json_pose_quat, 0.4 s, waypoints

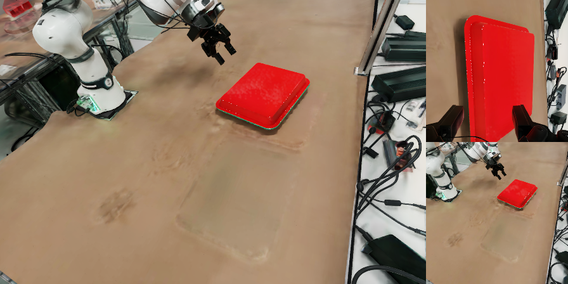R 476 262 142, 69 -16 -71, 69 -17 71, 63. Camera 838 -536 642, -35 56 -75, 90 41 -12
{"arm": {"position": [0.476, 0.262, 0.142], "rotation": [0.300, 0.726, 0.571, 0.238], "gripper": 0.063}}

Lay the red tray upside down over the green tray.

{"arm": {"position": [0.465, 0.262, 0.161], "rotation": [0.300, 0.726, 0.572, 0.236]}}
